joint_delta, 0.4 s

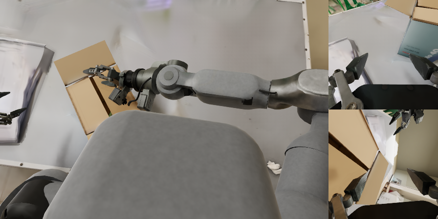R joints 19 72 -74 97 -23 1 -7, 397 305 322, 11 91 -41, -12 42 90, 88. L joints 103 -46 -86 -87 -24 9 74, 296 569 250, 70 -40 -60, -50 -86 -1, 88. Camera 29 2 1116, 35 6 -93, 18 -98 0

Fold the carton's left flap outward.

R555446457585403583488500
